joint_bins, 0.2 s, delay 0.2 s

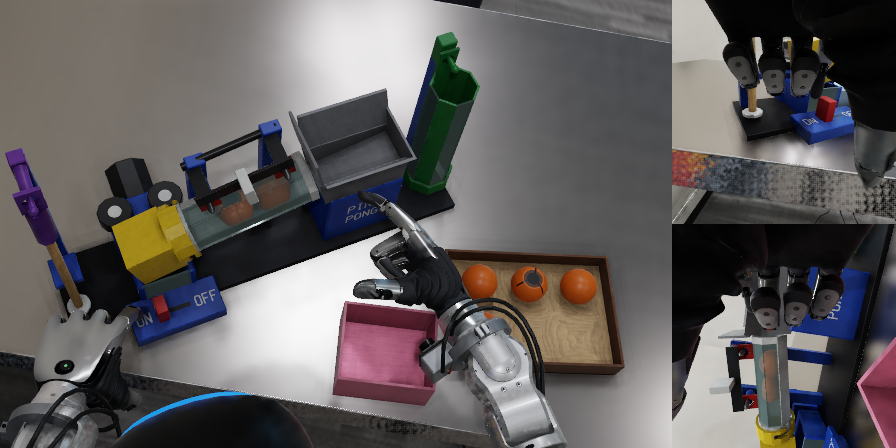R joints 0 -33 -8 -10 31 -3 11, 296 -189 136, 38 88 28, -92 34 19, 84, tips -4 -49 138, -7 -164 130, 15 -88 86, 26 -93 78, 38 -100 70. L joints -26 43 -30 -30 50 26 -30, 290 45 47, -3 -41 -91, 96 -26 9, 70, tips -4 61 132, -4 155 130, 11 95 81, 26 99 78, 41 103 69. Camera 2 12 865, 40 -24 -89, -34 -94 9

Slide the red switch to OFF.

125 131 130 111 154 156 107 207 130 125 129 130 131 130 128 128 128 128 128 128 128 128 128 121 117 120 133 136 135 125 193 128 128 128 128 128 128 128 128 128 128 128 128 128 128 128
